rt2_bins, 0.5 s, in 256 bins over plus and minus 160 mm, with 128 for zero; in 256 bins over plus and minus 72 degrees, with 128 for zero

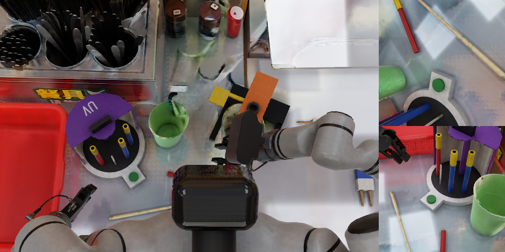R 242 -31 155, 16 53 -83, 97 -23 4, 25. L 167 268 85, 59 -24 -77, -58 53 -61, 24. Camera -62 38 1220, 33 0 -95, -1 -100 0

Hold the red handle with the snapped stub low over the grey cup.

0 108 143 87 106 136 122 154 122 128 127 115 148 136 160
